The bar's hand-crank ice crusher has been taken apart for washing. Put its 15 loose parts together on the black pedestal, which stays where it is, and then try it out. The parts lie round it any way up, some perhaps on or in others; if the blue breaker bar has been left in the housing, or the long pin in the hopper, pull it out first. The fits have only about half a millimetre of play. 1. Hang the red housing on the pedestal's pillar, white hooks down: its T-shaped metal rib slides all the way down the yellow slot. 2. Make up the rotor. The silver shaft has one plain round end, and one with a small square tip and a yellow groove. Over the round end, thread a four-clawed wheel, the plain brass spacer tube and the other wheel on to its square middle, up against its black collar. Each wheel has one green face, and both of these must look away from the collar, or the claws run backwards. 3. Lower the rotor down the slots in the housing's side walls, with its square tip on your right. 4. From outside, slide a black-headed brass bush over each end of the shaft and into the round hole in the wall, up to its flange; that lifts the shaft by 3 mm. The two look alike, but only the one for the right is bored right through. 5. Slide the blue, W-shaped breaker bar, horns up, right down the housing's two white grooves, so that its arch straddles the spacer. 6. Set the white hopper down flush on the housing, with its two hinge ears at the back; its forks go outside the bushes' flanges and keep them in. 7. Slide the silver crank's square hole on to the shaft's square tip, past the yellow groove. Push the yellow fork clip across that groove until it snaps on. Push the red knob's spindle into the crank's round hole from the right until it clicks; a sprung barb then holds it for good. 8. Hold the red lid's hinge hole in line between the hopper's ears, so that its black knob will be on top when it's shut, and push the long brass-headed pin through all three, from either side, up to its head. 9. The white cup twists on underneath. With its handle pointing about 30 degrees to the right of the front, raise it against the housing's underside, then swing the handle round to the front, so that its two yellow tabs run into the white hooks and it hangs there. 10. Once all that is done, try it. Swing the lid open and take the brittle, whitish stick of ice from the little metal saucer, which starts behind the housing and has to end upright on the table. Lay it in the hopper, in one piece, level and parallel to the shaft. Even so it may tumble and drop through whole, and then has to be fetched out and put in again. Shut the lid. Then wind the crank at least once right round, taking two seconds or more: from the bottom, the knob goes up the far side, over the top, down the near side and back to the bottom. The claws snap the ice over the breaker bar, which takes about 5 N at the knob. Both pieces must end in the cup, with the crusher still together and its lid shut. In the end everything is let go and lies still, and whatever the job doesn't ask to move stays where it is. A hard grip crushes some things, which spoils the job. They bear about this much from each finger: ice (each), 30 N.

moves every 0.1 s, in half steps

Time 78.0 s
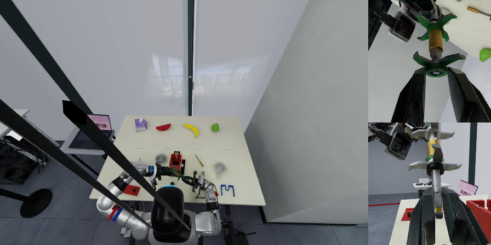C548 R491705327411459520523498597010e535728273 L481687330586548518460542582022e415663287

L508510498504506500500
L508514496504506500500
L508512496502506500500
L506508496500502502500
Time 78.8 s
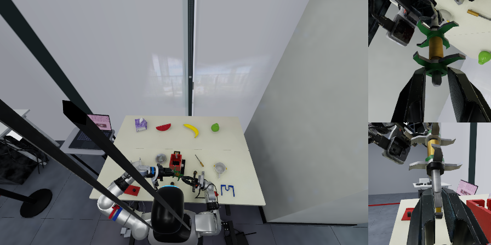C548 R491705327411459520523498597010e535728273 L482690330585549519458543580022e414665288

L504502496496492502500
L506504496500500500500
L506504496506508500500
L506506498506510500500
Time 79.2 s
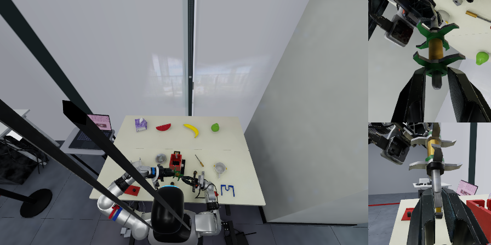C548 R491705327411459520523498597010e535728273 L483691330585549520457543579022e414665288

L508508496504506500500
L506506496
L504506496
L504506494
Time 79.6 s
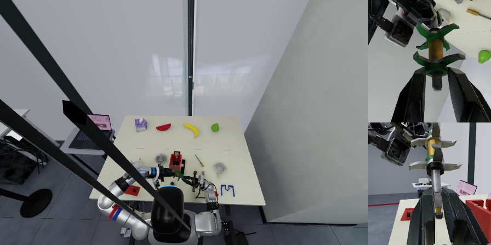C548 R492705327411459520523498597010e535728273 L483691330586548520458542580022e414665288

L504506494
L504506494
L500500500500500500500
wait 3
L500500500500500500514
L500500500500500500513
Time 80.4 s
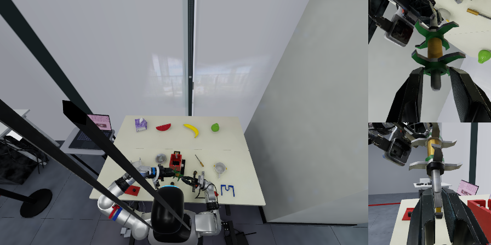C548 R491705327411459519522498598010e535728273 L483691330586548520458542580030e414665288

L500500500500500500508
R502498504
hold
hold
R501480516497500488491 L490492498
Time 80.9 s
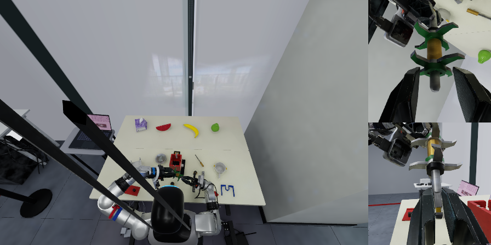C548 R491705327411460519522498598010e536727275 L483691330586548520458542580035e414665288

R501462530497498476491 L480484497
R501456556492496456491 L462472494
R504462580488496447491 L452468492
R507484606483502441491 L447464486
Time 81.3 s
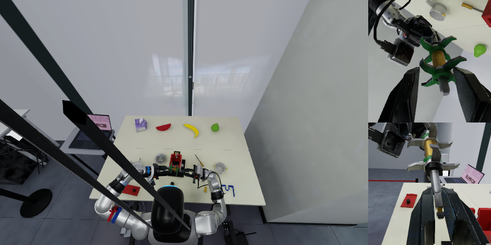C548 R490696336402485513515492599010e544719289 L477686330586547522457542580036e412666285

R514510624479508439491 L449462482496506502500
R511542608481500437491 L444458495
R515562603481502435491 L444458497
R516580579484502445491 L458480504508484494524
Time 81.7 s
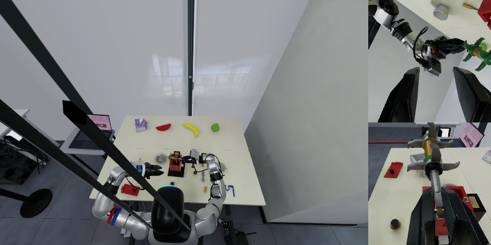C548 R490701355403523513512495599010e543703306 L468678328586547521457542580041e411667281

R517582561488504454491 L473504513515470487524
R511556532493502474491 L487520515519458475513
R511524518497502488491 L493526516519452471500
R506502508 L493528518514446465500
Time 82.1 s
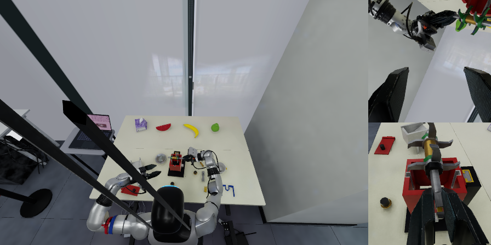C548 R491711360408538511512499599010e539699310 L462681332582529550442541570059e405676271

R504492506 L495528518512448461500
R502490506 L493528518504448458500
R502490506 L491528518500450456500
R504492506e510486500 L489530517492452452500
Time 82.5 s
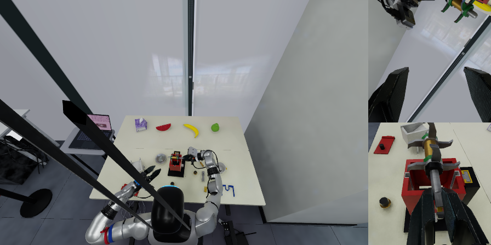C548 R491710360408538511511499599010e539699311 L459685335566507575435556551059e404686263

R504496504e510488500 L485532517488454450500
L483532517480456447500e500558508
L483532515474462445500e543696518
L492544510463472444500e579724528
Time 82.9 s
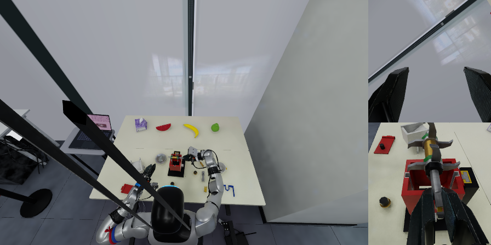C548 R492710360408538511511498599010e540698311 L452685340540491591451582529059e407703263

L514574505450490452500
L512568505446498462500e553564522
L504548506450500456500
L498538508450506452500
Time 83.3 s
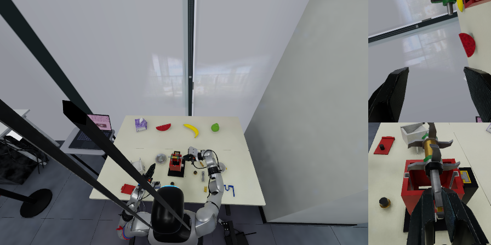C548 R492710360408538511511499599010e540698311 L452696342536508593478597500059e419722269

L494536508450512450500
L494530508450520452500
L494526508450526454500
Re508490500 L496524508452534458500
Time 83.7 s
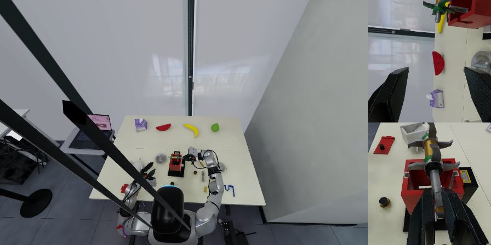C548 R492710360408538511512498599010e540697311 L450702344550523583505595470059e417720273

Re508490500 L496526506454540462500
L496522502461542468500
L498518500467540473500
L504510496481526485500
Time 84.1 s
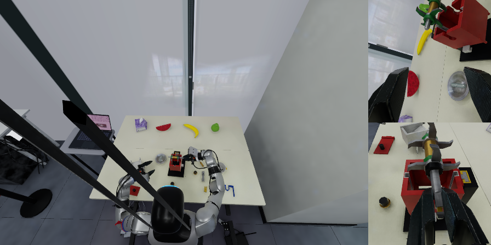C548 R492710360408538511511498599010e541696311 L449705346571528564515584447059e415717278

L506506494492514494500
L508502492500508502500
L508500494500506504500
L508500494502504504500
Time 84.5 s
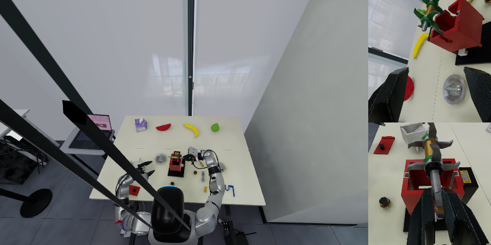C548 R492710360408538511511499599010e541696311 L448706345574528561515582444059e415717279

L508498496
L508498496
L504500498
hold
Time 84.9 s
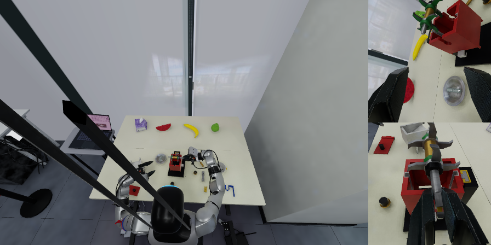C548 R492710360408538511512499599010e541696311 L449706345574528561514582445059e415717279

hold
hold
R500506500502504492491
R502512498503506486491
R502518494503506482491
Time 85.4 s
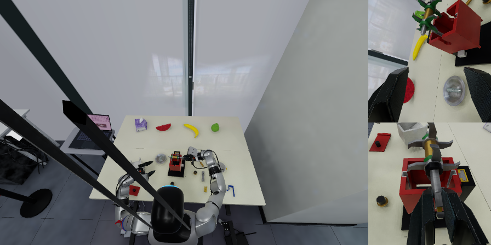C548 R492710361410542514514496599010e542696310 L449706345574529561513582445059e415717279

R500522496499504486491
R500522496499504488491
R502522498499504488491
R502518496500502490491
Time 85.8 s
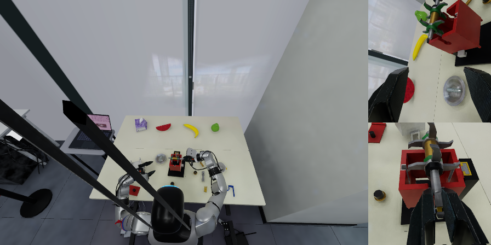C548 R492713360414548516516494599010e543696309 L449706345574529561513582445059e415717279

R502514500498502494491
R502510500
R502508500
R502506500
R502506500
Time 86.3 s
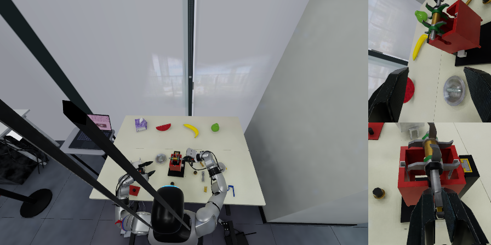C548 R492714360414549517516495599010e543696309 L449706345574529561513582445059e415717279

R500506500
R500504498
hold
hold
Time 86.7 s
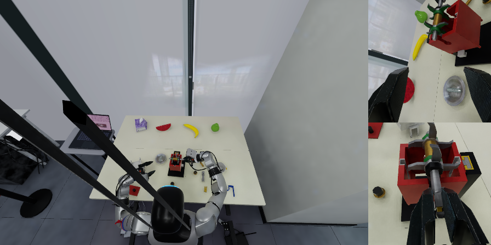C548 R492715360415550516516495599010e543696309 L449706345574529561513582445059e415717279

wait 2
R500502500
R500506500502500498491
R500508500
R498510500
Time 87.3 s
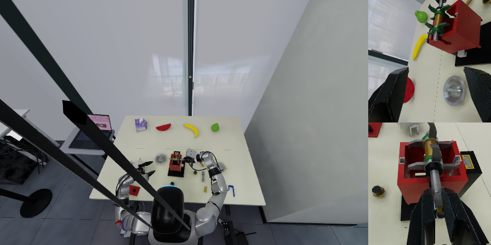C548 R492715360415550517516495598010e543697309 L449706345574529561513582445059e415717279

R496508500
R494508500
R496508500
R498510500
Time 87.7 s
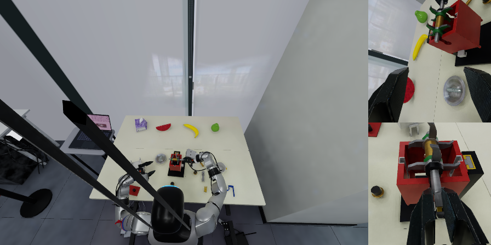C548 R492716360415550517516494599010e543697309 L449706345574529561513582445059e415717279

R500510502
R500512502
R500512500
R500510496
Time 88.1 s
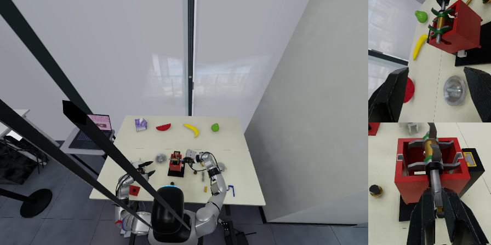C548 R492717360415550517516494598010e543698309 L449706345574529561513582445059e415717279

R500510498
R500510500
R500512502
R500514500
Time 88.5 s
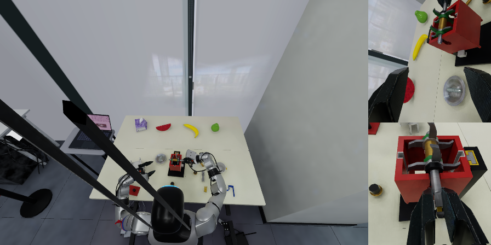C548 R492718360415550517516494599010e542698309 L449706345574529561513582445059e415717279

R500516500
R500518502
R500518502
R500520500500500502491
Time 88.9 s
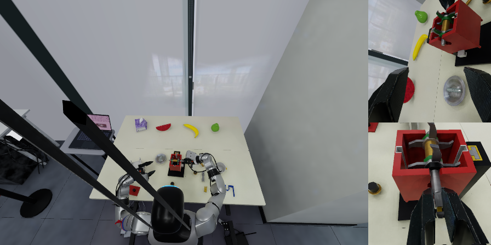C548 R492721360415549517516494599010e542699309 L449706345574529561513582445059e415717279

R500516500
R500516500
R498516500500500502491
R500514500
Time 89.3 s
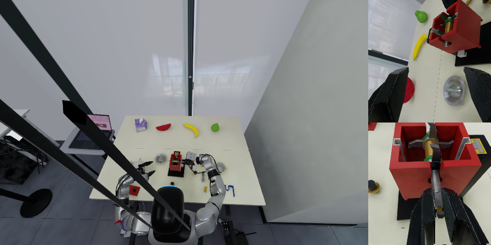C548 R492723360414548517516495599010e542701308 L449706345574529561513582445059e415717279

R500512500500500502491
R500512502500500504491
R498510500
R500506500
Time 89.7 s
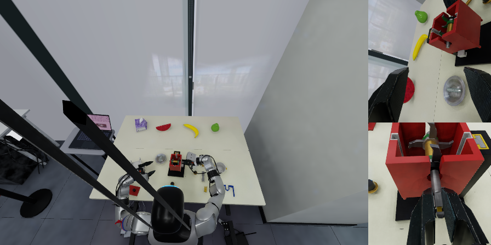C548 R492725360413547517516495598010e541702308 L449706345574529561513582445059e415717279

hold
hold
R500502500500500500514
R500502500500500500513
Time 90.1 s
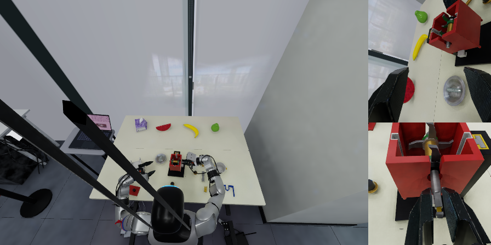C548 R492725360413547517516494598016e541702308 L449706345574529561513582445059e415717279

R500502498500500500510
hold
hold
hold
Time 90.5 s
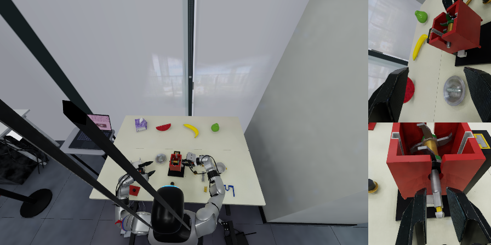C548 R492725360413547517516494599022e541702308 L449706345574529561513582445059e415716279

R512492497 L522510501505508518482
R526482497 L544520500512514536482
R542468492 L564530497520524553490
R552460490 L570536495527528561500
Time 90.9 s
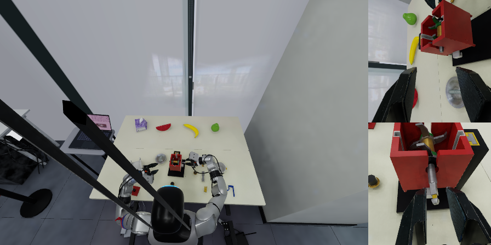C548 R497722360414547518517494598022e544700307 L457709345572540556489587452042e415715282

R537466486507492488520 L568542491531532565500
R515480485517484473520 L563544487531532565500
R505490482526474455511 L553546482533534563500
R507498482532470445500 L547546478535536563500
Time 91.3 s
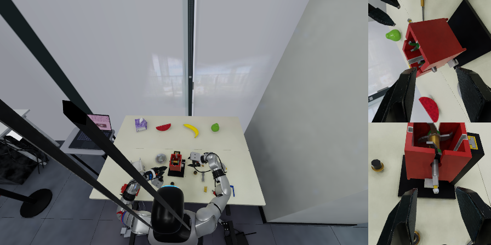C548 R501718357421560515504481598041e547695306 L467716343564556552448582475042e415713288

R513502481535466442500 L537548476535538561500
R517506481535464442500 L533548475537538560500
R519508483536464444500 L523550473537540558500
R521510487536462444500 L517548471537542558500
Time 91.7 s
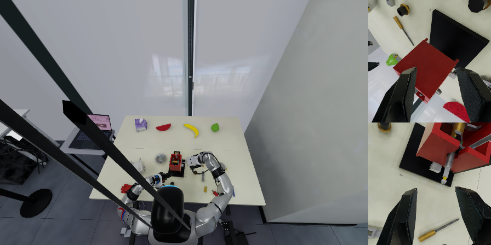C548 R503718353442580515474464590042e549690306 L472724338554567551420560507042e416712291

R523514487536460444500 L509546468537544556500
R526516489536460444500 L503544468536546554500
R526520489534458446500 L494544466534548555500
R526520491534456448500e510474494 L488544464532550555500
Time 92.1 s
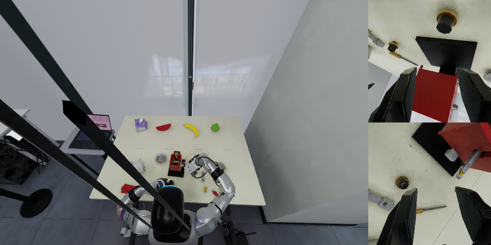C548 R507721350465591521441461571042e550687306 L472732332545573551412526540042e415711291

R528524491534454448500e510476494 L482538467528546549500
R528530491532454449500 L481532471526540541500
R522538489530452451500 L487520483515524525500
R524536493532452451500 L496508494509510512500
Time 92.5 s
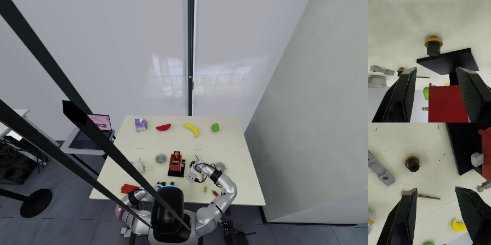C548 R510727348485594531413473542042e552685304 L470737328540576551420502560042e414710290

R524542493532450453500
R524548491532450453500
R520548491528454457500
R516544493524460461500
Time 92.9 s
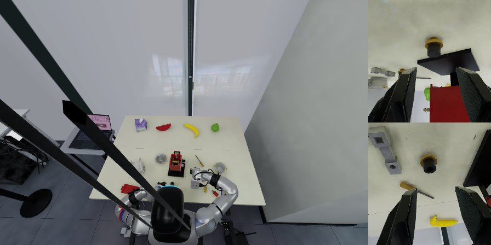C548 R514735346499590544401493511042e553686303 L470737328540576551420501560042e414710290

R510526500515476477500
R506512502508488490500
R504504502
R506502502
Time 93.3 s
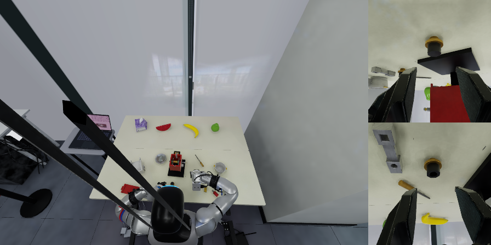C548 R514737345500588548400499502042e553687303 L470737328540576552420501560042e414710290

R506502504
R506502504
R506502502
R504502502
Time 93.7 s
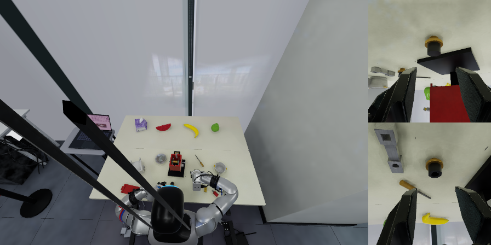C548 R515737345501587549400500502042e553687303 L470737328540576552420501560042e414710290

hold
hold
hold
hold
R498512506 L504512506
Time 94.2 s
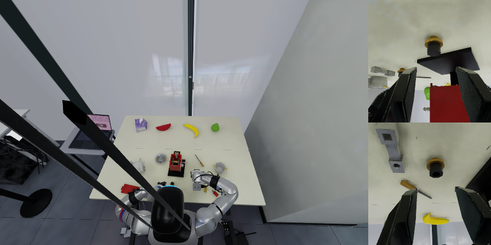C548 R515738346501587549400500502042e553688303 L470737328540576552420500560042e415711290

R497526514502502500500 L511524512
R497534518 L511532516
R497534520 L511536514496498502500
R499530520 L509534514
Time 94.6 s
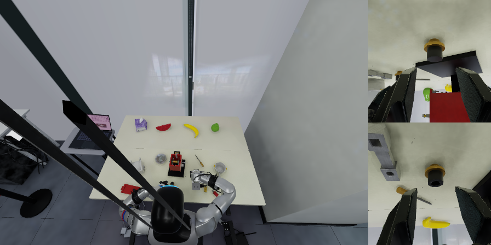C548 R514743348502587549400500503042e551691304 L473741331539575553420500559042e418714291

R499528518500502500500 L509530512
R501524516 L507524512
R501520512 L506522510
R500514508 L506516506
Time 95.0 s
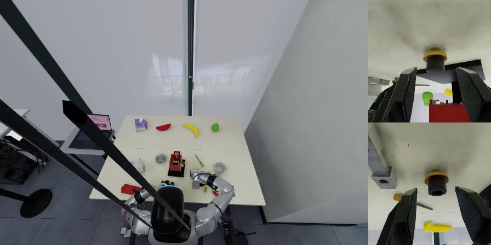C548 R515747351502587549400500504042e549693305 L474745333538576553419500559042e420717291

R498510506 L504512504
R498506502 L504506500
R498504500 L502504500
R498502500500500500460 L502502498500502498460
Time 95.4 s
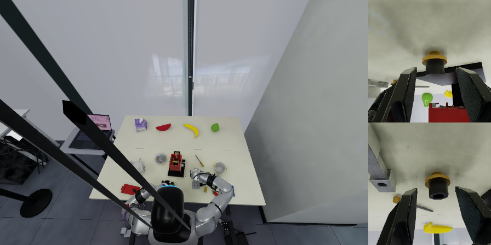C548 R515748352502587549400500504034e549693306 L474746334538576553419500559034e421717291

R498500500500500500460 L502500498500502498460
R496500500500500500474 L502500498498500500474
R496500498500498500482 L502500496498500500481
R496500498500498500482 L502502496498502500482
